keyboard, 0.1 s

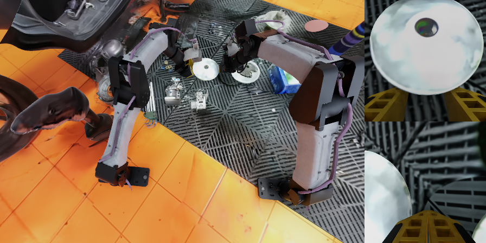R 176 545 435, -34 90 28, 94 30 17, 0. L 25 544 442, 63 78 -5, -6 -2 -100, 45. Camera 560, -4 95 30, 100 4 0

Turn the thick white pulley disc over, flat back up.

L> d3 r5 w2 l4 z6
